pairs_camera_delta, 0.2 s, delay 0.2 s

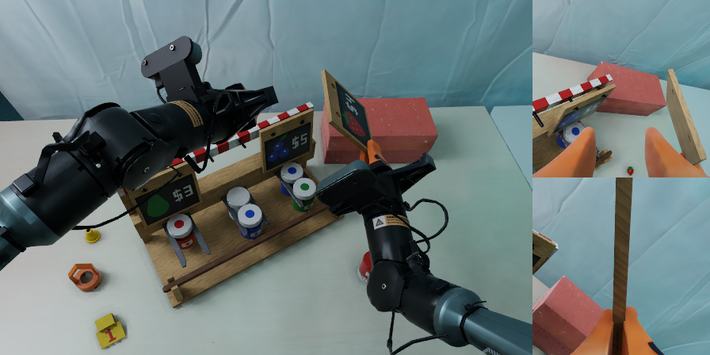R 160 -42 614, 0 -78 62, 71 -44 -56, 7. L -29 -97 539, 46 -31 83, 82 -20 -53, 35. Camera 746, 0 -60 -80

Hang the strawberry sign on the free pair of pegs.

R: position x=+0 y=+2 z=+1 rotation rx=-0.4 ry=+0.0 rz=-0.1 grip=-7 | L: position x=+53 y=-3 z=+3 rotation rx=-4.8 ry=+3.0 rz=-6.1 grip=-1
